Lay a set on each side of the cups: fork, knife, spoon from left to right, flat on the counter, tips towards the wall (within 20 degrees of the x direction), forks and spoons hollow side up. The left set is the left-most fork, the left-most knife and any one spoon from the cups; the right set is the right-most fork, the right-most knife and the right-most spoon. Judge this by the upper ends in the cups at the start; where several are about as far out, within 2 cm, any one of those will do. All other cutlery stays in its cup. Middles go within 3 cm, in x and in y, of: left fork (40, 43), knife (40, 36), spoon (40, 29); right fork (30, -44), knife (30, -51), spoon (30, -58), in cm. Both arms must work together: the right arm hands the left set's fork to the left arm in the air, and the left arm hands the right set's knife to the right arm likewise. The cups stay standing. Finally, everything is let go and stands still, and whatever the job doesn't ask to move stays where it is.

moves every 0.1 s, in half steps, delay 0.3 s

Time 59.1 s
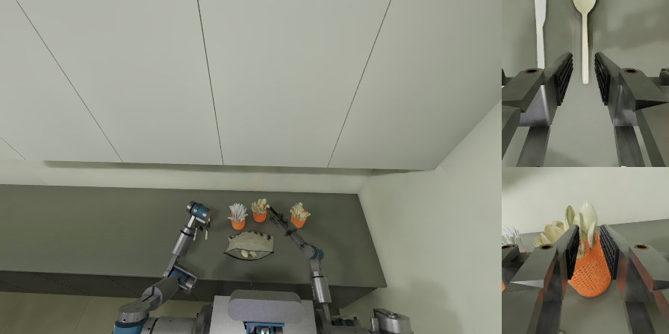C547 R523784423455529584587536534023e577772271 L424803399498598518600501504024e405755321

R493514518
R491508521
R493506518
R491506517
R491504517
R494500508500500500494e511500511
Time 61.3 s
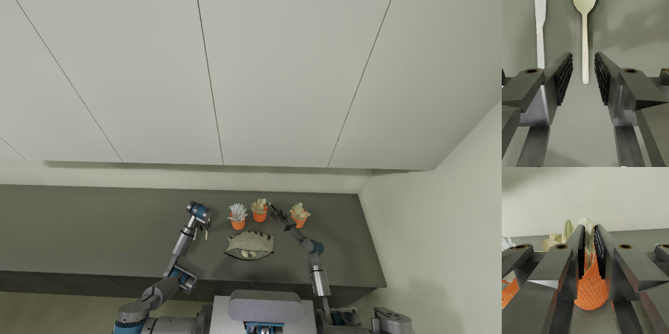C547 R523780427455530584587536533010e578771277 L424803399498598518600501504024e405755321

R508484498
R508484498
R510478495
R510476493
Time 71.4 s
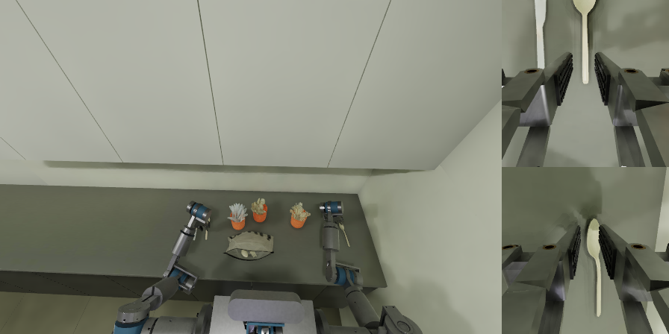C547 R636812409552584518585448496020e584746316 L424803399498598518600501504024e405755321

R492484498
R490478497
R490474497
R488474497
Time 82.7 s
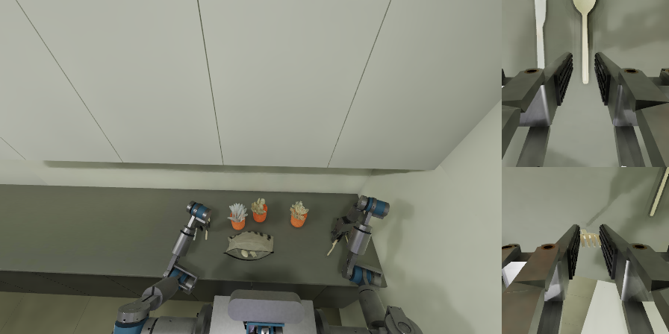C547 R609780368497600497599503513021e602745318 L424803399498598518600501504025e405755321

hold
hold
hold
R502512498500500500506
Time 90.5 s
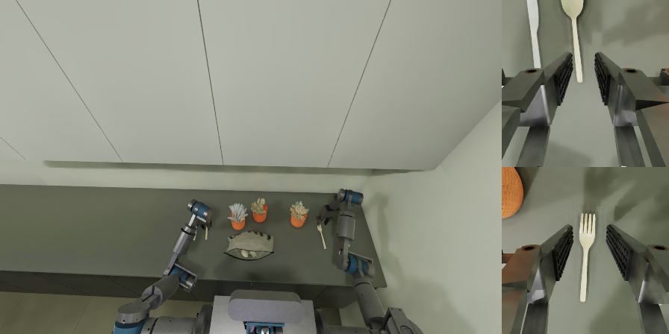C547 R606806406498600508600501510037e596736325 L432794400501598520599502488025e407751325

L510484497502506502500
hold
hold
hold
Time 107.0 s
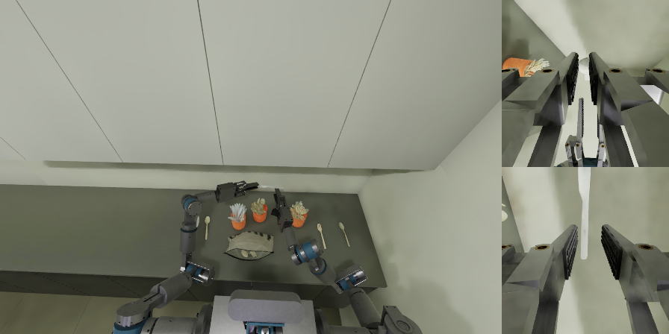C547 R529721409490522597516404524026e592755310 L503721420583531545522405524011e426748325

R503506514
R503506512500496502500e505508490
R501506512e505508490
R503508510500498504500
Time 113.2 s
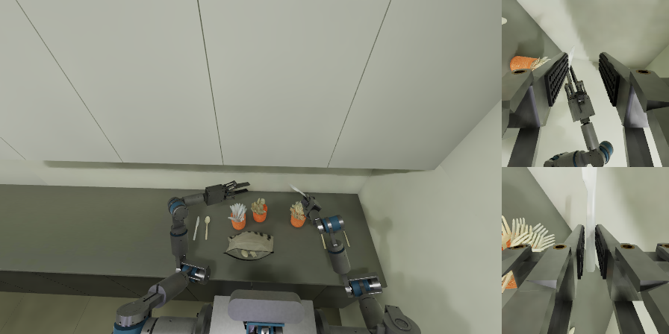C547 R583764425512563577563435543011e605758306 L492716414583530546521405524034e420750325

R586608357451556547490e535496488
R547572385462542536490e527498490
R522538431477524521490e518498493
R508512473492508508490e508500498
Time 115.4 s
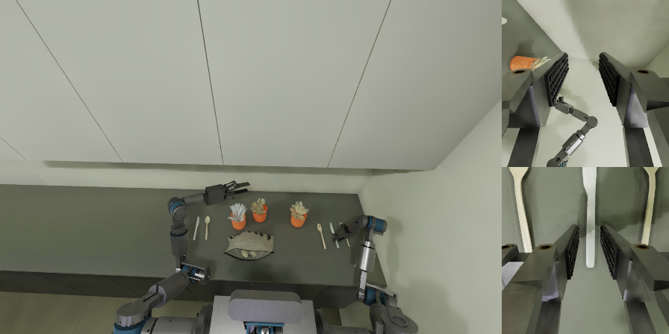C547 R625815384499598518600500503024e615759299 L492716414583530546521405524034e420750325

R500472500
R500472500
R500472500
R500470500
R500472500
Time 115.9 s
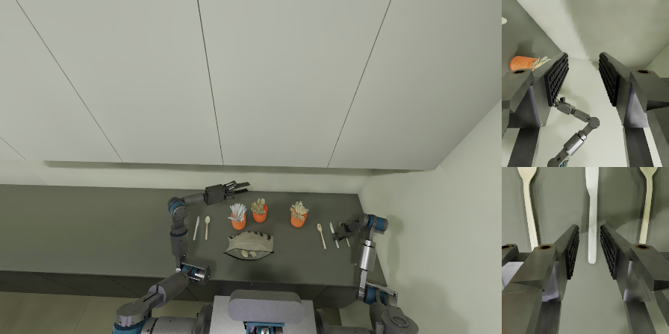C547 R624811384499598517600501504024e615758301 L492716414583530546521405524034e420750325

R500472502
R500484502
R500494500
hold
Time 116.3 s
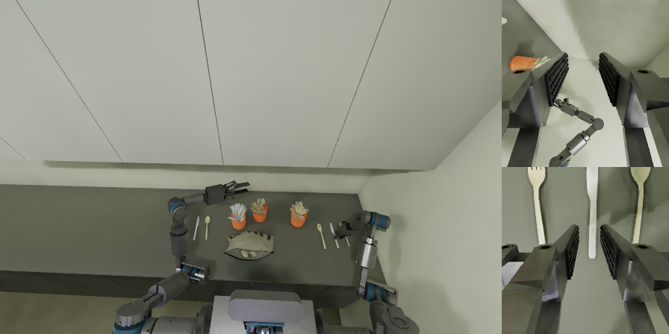C547 R624805384499598517600501504024e616756303 L492716414583530546521405524034e420750325

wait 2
R488500503498500498500e490498507
R451492513495498488500e463494522
R405476526497498476500e430490536
R374450536504498464500e400484544
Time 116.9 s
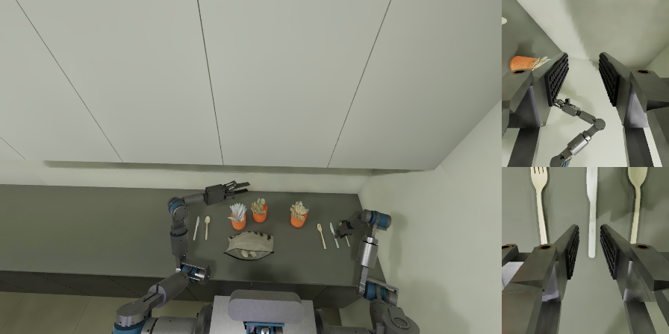C547 R624803384499599517600500503024e614755305 L492716414583530546521405524034e420750325

R358418545515498455500e384474545
R353384547527498452500e378464541
R356358543537500454500e382458533
R372354532542500463500e397458522
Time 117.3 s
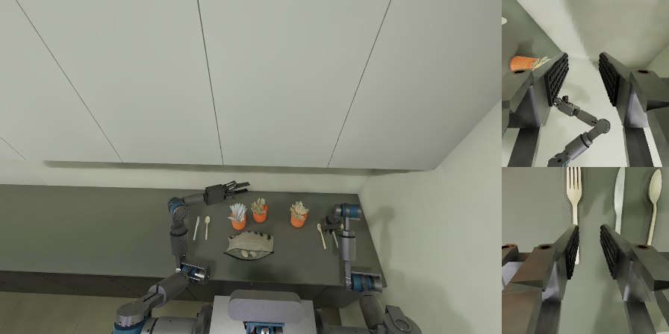C547 R605796389520596518598479502024e600752311 L492716414583530546521405524034e420750325

R395372518540500474500e421466513
R432418508527500484500e452478505
R474468502510500493500e482492501
R496492500
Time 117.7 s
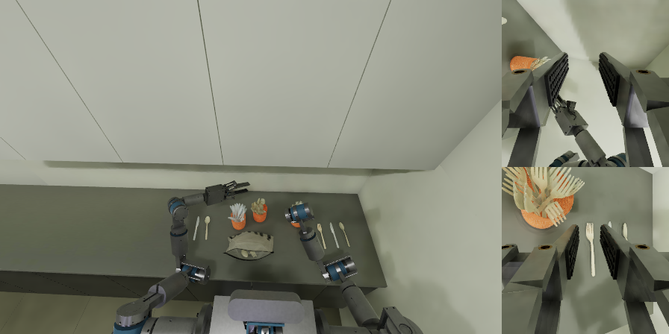C547 R576768397547578541587452492024e578745318 L492716414583530546521405524034e420750325

hold
hold
hold
R492508508504500498500e498504496
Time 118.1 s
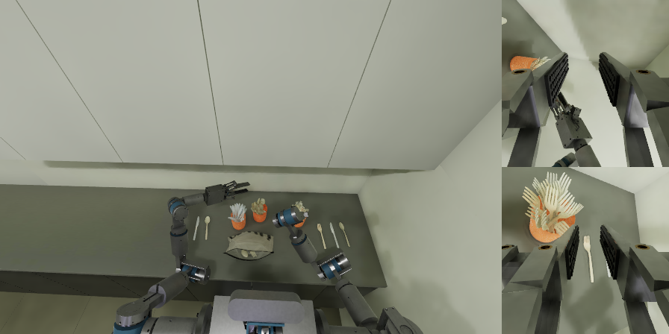C547 R570761398551572547585448488024e572743318 L492716414583530546521405524034e420750325

R476526534512500493500e487510489
R453548557519498489500e477516479
R436564568525494486500e470520474
R430570566527490488500e472520472
R435564552523488491500e476518475
R456540531514490495500e485510485
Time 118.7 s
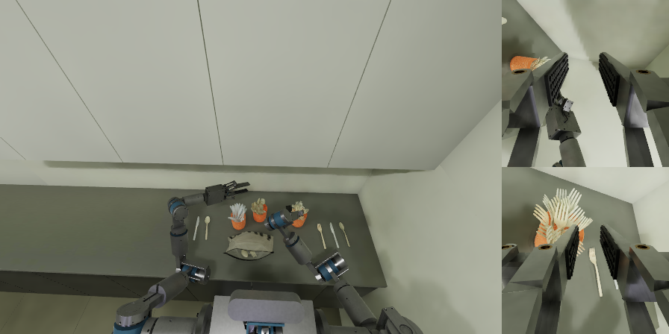C547 R564768407555563555582445481024e570744316 L492716414583530546521405524034e420750325

R481516509504496498500e494504492
R496502502
hold
hold
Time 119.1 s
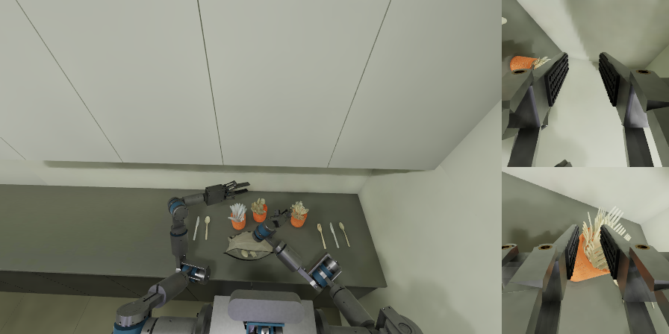C547 R554779415554552566580444479024e566748311 L492716414583530546521405524034e420750325

hold
R502502504500498500494
R502504506500498498494
R502504506500500498494
R504504506
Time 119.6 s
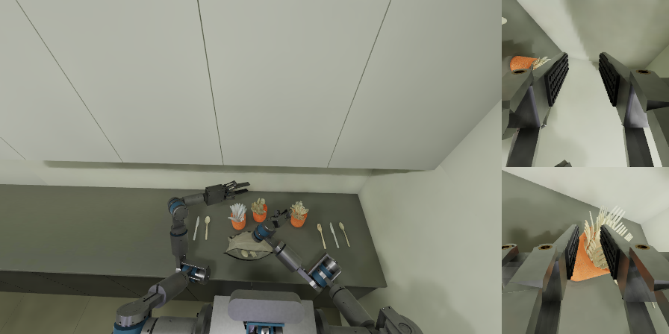C547 R553779416554552566580444479023e565748311 L492716414583530546521405524034e420750325

R502504506
R502502506
R502502506500498500500
R502504504
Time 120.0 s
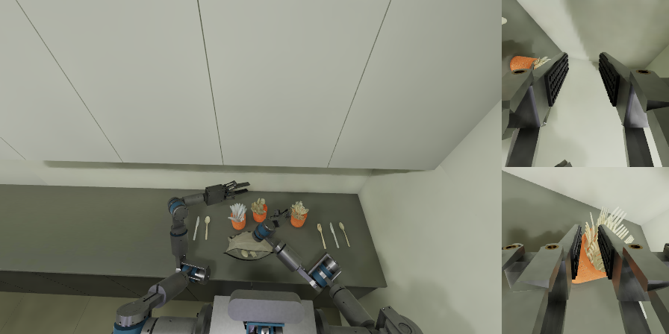C547 R554780417554552566579443479018e565747311 L492716414583530546521405524034e420750325

R502504504
R502502504
R502502504500500498500
R502502504
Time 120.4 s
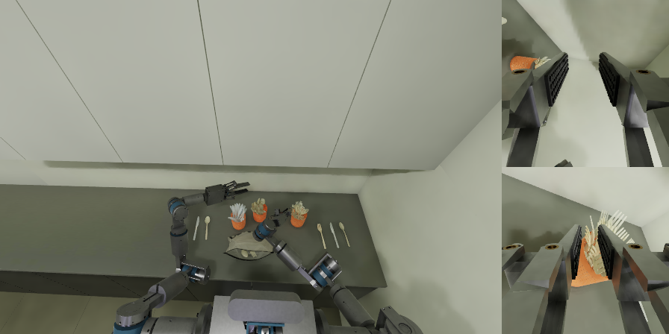C547 R554780418554551567580443479018e566747312 L492716414583530546521405524034e420750325

R500502504
R500502504
R502502504500498498500
R502502504
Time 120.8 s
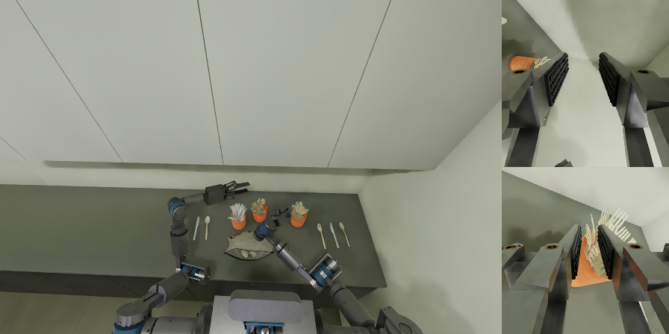C547 R555781419554551566579442479018e566747312 L492716414583530546521405524034e420750325

R502502504
R502502504
hold
hold
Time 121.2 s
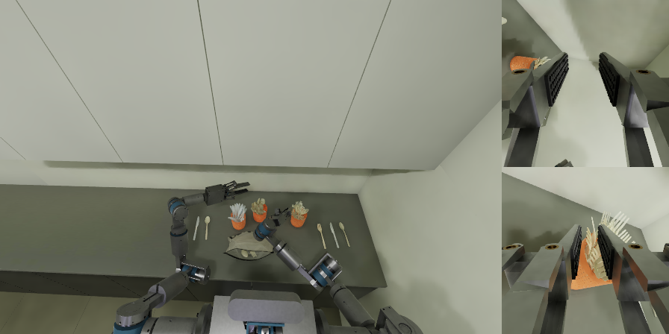C547 R555781420554550567579442480018e566747312 L492716414583530546521405524034e420750325

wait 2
R506508504
R513514509498500500500
R513512511
R509508511
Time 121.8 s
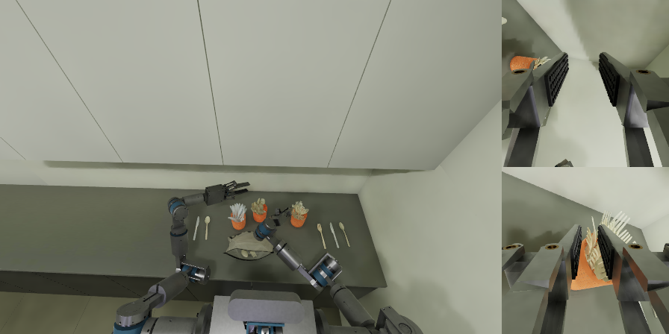C547 R555782420554550567579442480018e566747312 L492716414583530546521405524034e420750325

R509510511
R511510511
R506504508500500500494
R500500502500500500494
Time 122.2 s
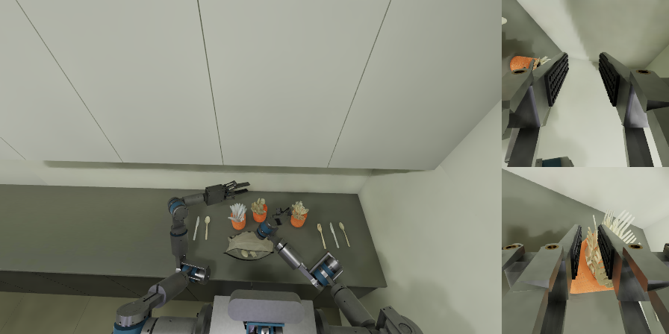C547 R558784422554551567579441481018e567747312 L492716414583530546521405524034e420750325

R500500500500500500491
R500500500500500500493
R500500500500500500494
R500500500500500500495
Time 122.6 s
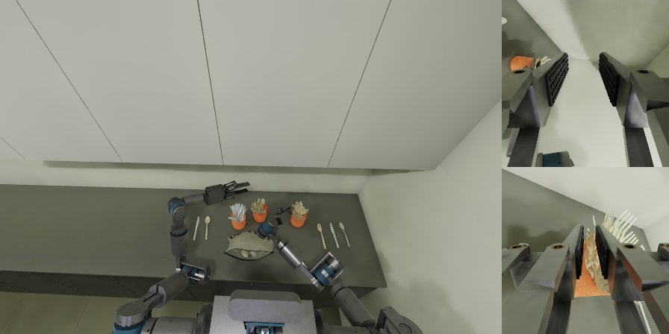C547 R559785423554551567579441481011e568747313 L492716414583530546521405524034e420750325

R500500500500500500495
R500500500500500500495
R496490498504500502504
R492478496506500504500
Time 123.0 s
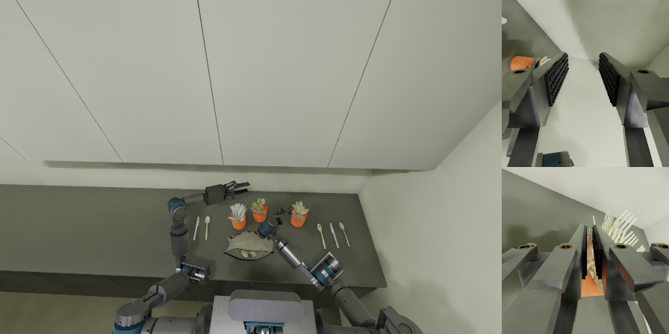C547 R559785423554551567579441481006e568747313 L492716414583530546521405524034e420750325

R490474497506500504500
R490474497508500504500
R492480498506500502500
R494480496506500502500
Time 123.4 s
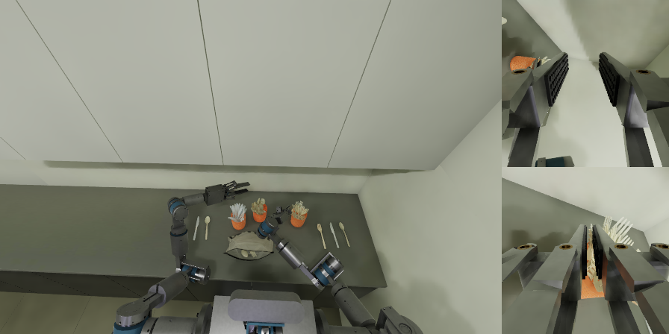C547 R557782424553550569580444479006e568747313 L492716414583530546521405524034e420750325

R492474496508500504500
R490474497508500504500
R490474497508500504500
R492480496506500504500
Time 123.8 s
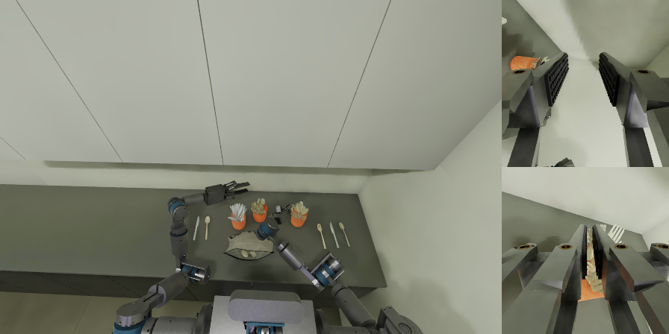C547 R555777423552547571581447476006e568748312 L492716414583530546521405524034e420750325

R494480494506500504500
R495476490506500504500
R495476488508500504500
R493476488508500504500
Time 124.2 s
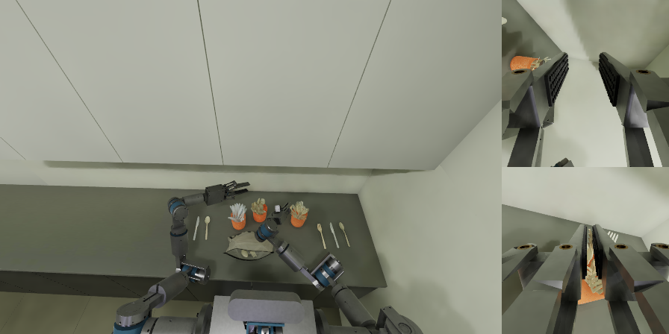C547 R553772422551545574583450473006e569749312 L492716414583530546521405524034e420750325

R495480490506500502500
R495478490506500502500
R495476490508500504500
R493474490508500504500
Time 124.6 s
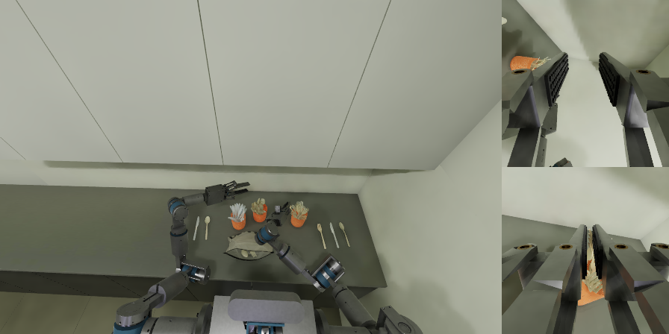C547 R552767420549542576584454471006e570750311 L492716414583530546521405524034e420750325

R493476488508500504500
R495478490508500504500
R495480488506500502500
R495478486504500502500
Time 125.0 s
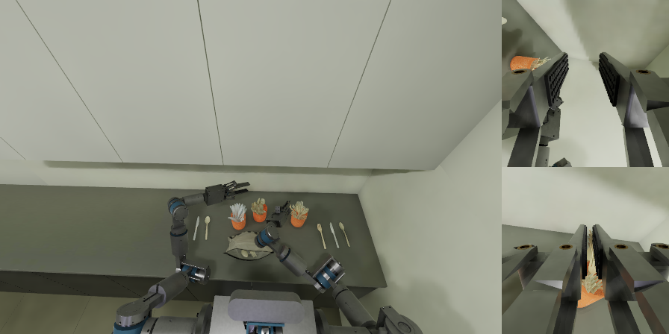C547 R551761418549539578585458468006e570751310 L492716414583530546521405524034e420750325

R497476484504500504500
R497476484506500504500
R497478484506502502500
R497480486
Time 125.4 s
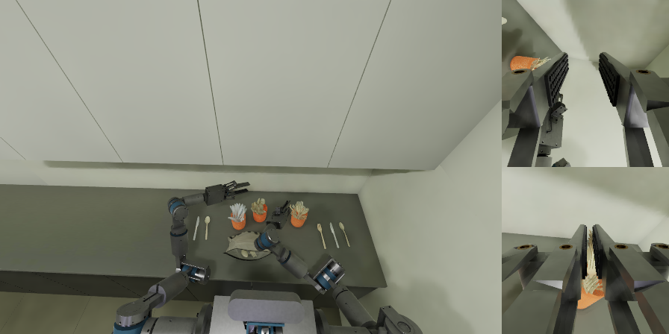C547 R550757415548536580586461466006e570752310 L492716414583530546521405524034e420750325

R495480486504500502500
R495478484506498504500
R497476484506500502500
R497478484504500502500
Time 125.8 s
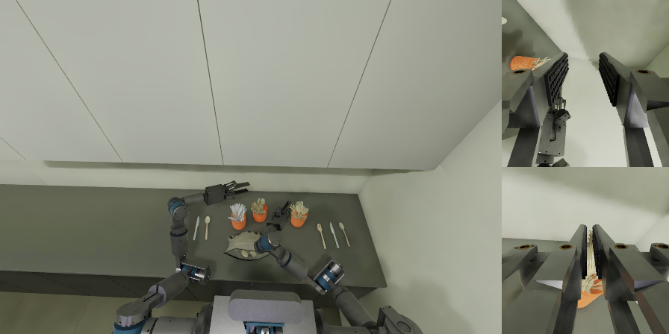C547 R550752412548534581586463464006e570752309 L492716414583530546521405524034e420750325

R495478486504500504500
R495480488504500502500
R497480486506500502500
R497478484506500502500
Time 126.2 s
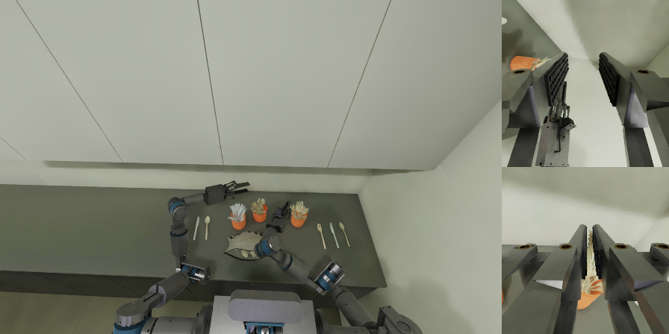C547 R549747409547531582587467463006e570752309 L492716414583530546521405524034e420750325

R497478484504500502500e502494508
R495476484504500504500e503492510
R497476484506500502500
R497480486
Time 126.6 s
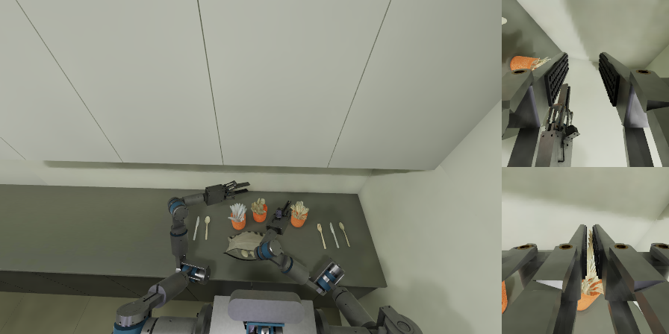C547 R548743406547529583587469462006e570752308 L492716414583530546521405524034e420750325

R498490494
hold
hold
hold
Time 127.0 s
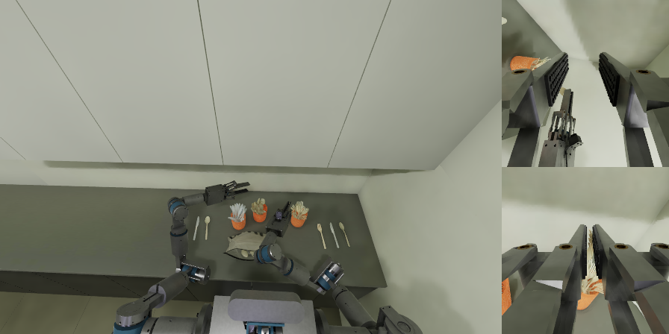C547 R547739403547527584587471461006e570752309 L492716414583530546521405524034e420750325

R512494495498502502500e502498502
R543482483492506502500e509494510
R576470465484510505500e515486521
R601464448478512507500e522478529
R608464433475510510500e526472534
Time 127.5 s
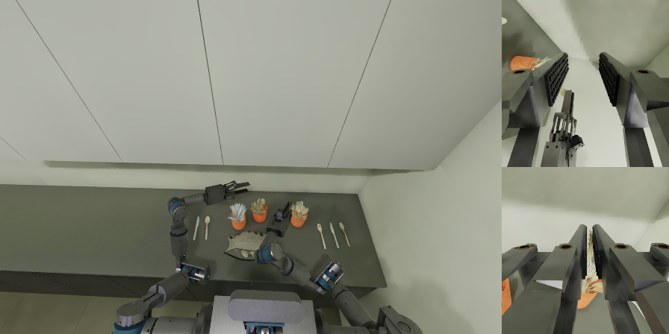C547 R549738402547529583587471461006e571751310 L492716414583530546521405524034e420750325

R604468426473506514500e528468536
R588476423477500515500e530468534
R566484428481496513500e528472528
R545492443487494511500e521476523
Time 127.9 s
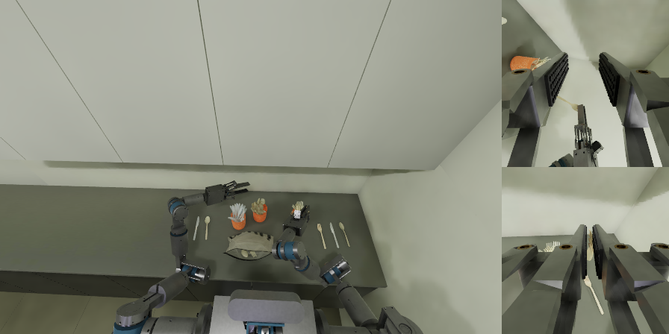C547 R570731389551545574586468460006e575747316 L492716414583530546521405524034e420750325

R524496466492496508500e515486513
R509498487e504494506
hold
hold
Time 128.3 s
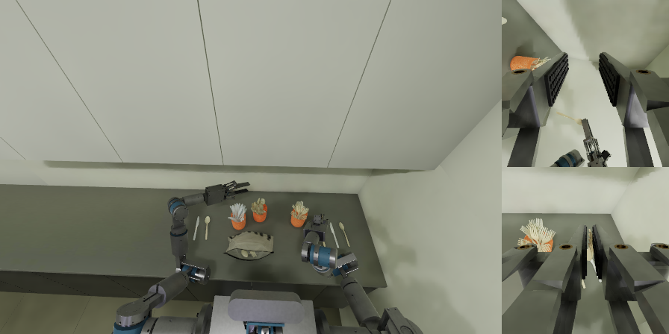C547 R582728376544559568590471467006e580741321 L492716414583530546521405524034e420750325

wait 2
R500504504e502502498
R499516514492498502500e502504498
R497536524482494505500e504504496
R494554534477490509500e508508494
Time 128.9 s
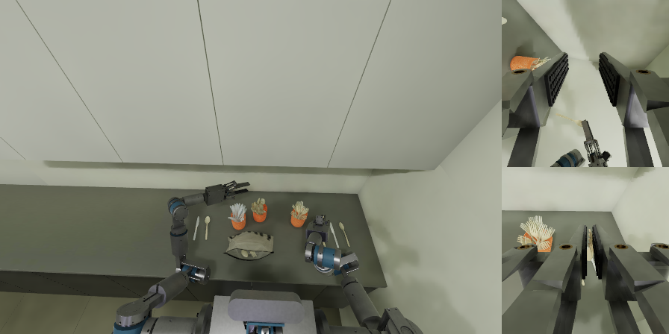C547 R583728375543559568590471468006e580740322 L492716414583530546521405524034e420750325

R490574541471488516500e510510493
R485590543465486524500e511510491
R472604540462484532500e511510491
R460612532462482540500e513512491
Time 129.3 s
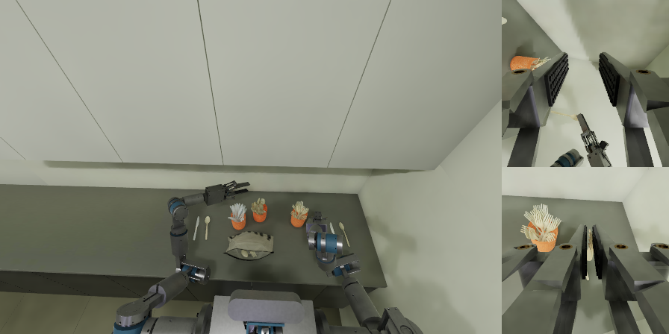C547 R582736381536570561593472477006e581741321 L492716414583530546521405524034e420750325

R445612523465482550500e517514489
R431604516465484558500e519514489
R420586509470488564500e519512489
R416562505474492570500e519514487
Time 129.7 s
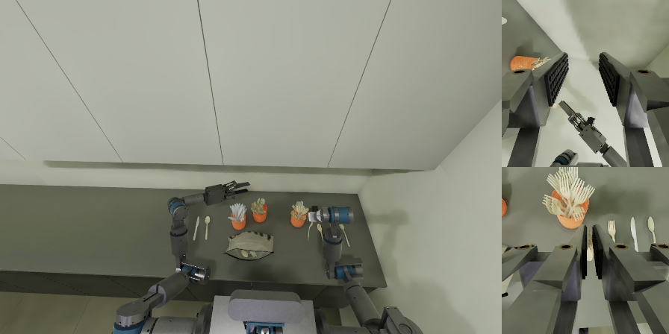C547 R575758389508590542600494494006e584744319 L492716414583530546521405524034e420750325

R416536503478496573500e519514487
R424508507482502571500e519512489
R438488510484506565500e519510491
R455476513487506557500e518508493
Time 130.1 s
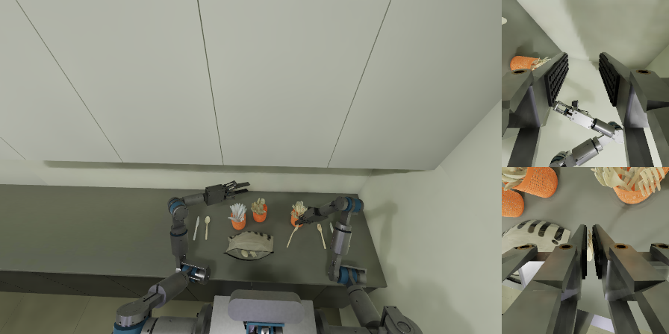C547 R557774391459589521591542499006e588746317 L492716414583530546521405524034e420750325

R469472516491508549500e513508491
R483474513494508536500e510506493
R492484508497504520500e506504496
R498494504498502508500e502502498
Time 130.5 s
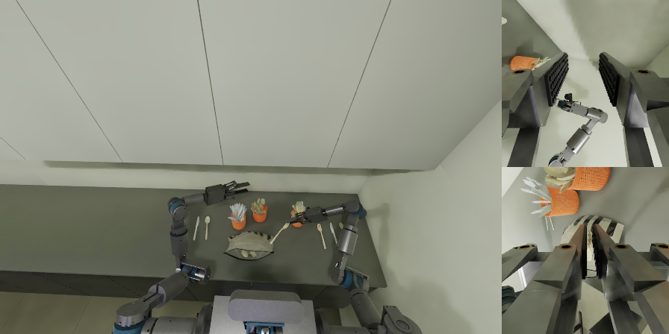C547 R545771393424563515562577490006e592748315 L492716414583530546521405524034e420750325

hold
hold
hold
hold
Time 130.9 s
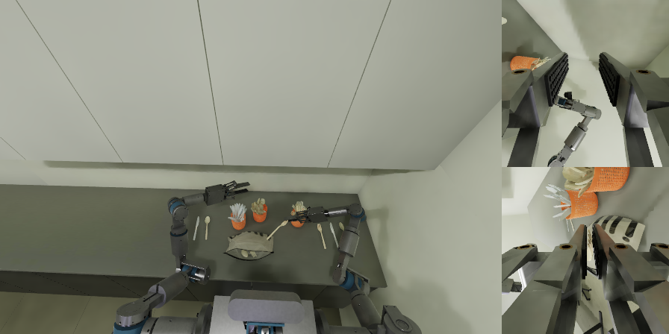C547 R544769395417553516551585486006e593749314 L492716414583530546521405524034e420750325

L506502498502502502500e498500500
L517512491509508510500e494500502
L535524480519516519500e488500503
L550538471526524527500e482500505
L560552462530530532500e478500507
L563564454534534534500e476500505
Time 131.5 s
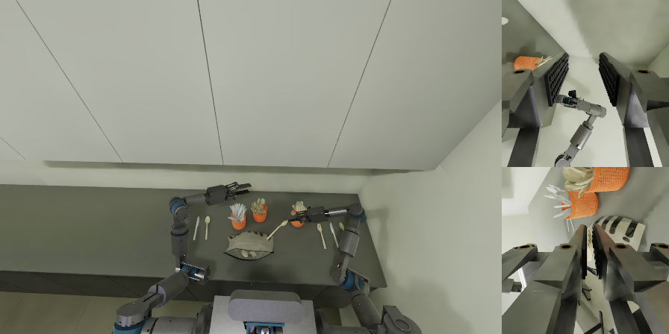C547 R544769395417553516551585486006e593749314 L494718412584532544527405518034e419750325

L565578448538538536500e474500506
L563592440538544538500e472500506
L554600435536546538500e474498508
L546604431534544534500e474498506
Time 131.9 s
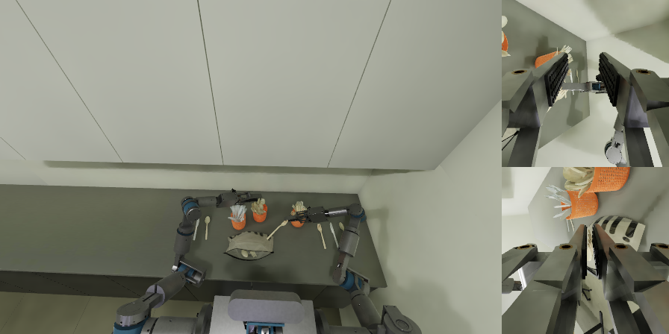C547 R544769395417553516551585486006e593749314 L507730404584543533550415485034e415749327

L536602434530542530500e476500503
L524596438526540527500e480498503
L517582447519534521500e484498503
L510562459513524515500e488498503
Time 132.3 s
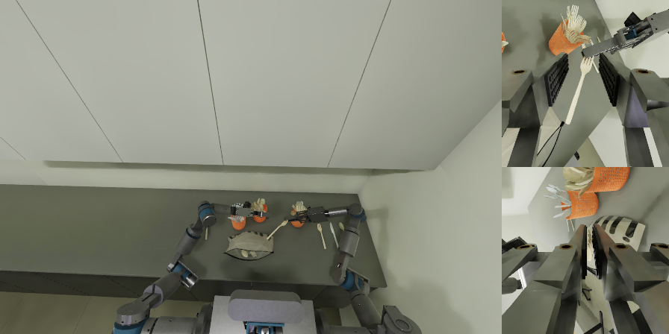C547 R544769395417553516551585486006e593749314 L519751390579558519558440445034e410749328

L505536476509514510500e494500500
L500514492504506504500e498500500
hold
hold
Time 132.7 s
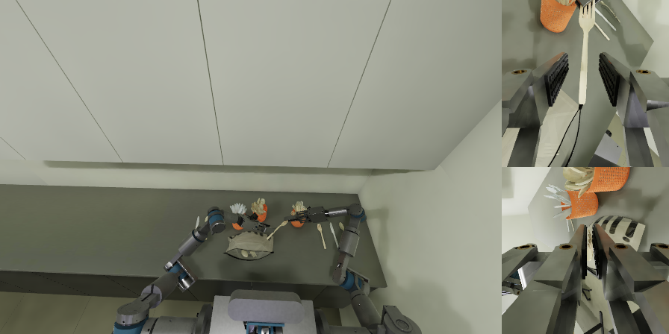C547 R544769395417553516551585486006e593749314 L522766380574567511551456426034e407749328

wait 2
L504504502500500500493
L508508502500500500493
L510508501500502500493
L506506500
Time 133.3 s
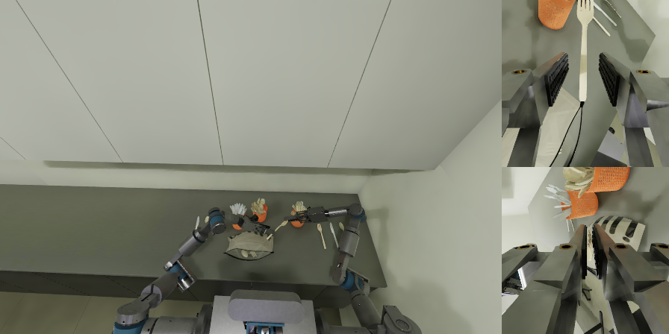C547 R544769395417553516551585486006e593749314 L522767379573568510550457425034e407749328

L506506500
L508506502
L506506502502502498500
L506504500
